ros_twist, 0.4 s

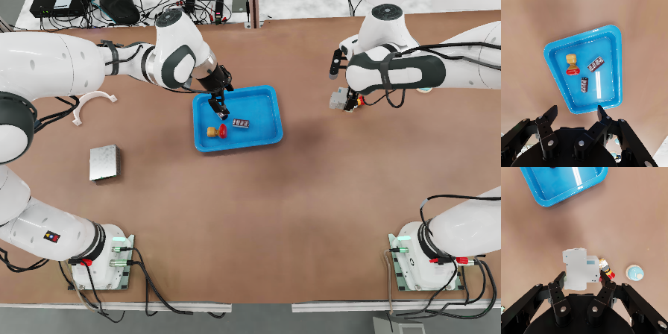R 464 -316 153, 1 1 -100, 96 -27 0, 77. L 446 92 185, -2 -29 -96, 99 -13 2, 88. Camera -144 -28 1029, 38 5 -92, 0 -100 -6

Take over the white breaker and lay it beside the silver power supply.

right_twist: {linear: {x: -0.001, y: 0.147, z: -0.001}, angular: {x: 0.02, y: -0.01, z: 0.04}}
right_gripper: {position: 0.037}
left_twist: {linear: {x: 0.032, y: -0.133, z: -0.005}, angular: {x: -0.31, y: 0.05, z: -0.11}}
left_gripper: {position: 0.088}
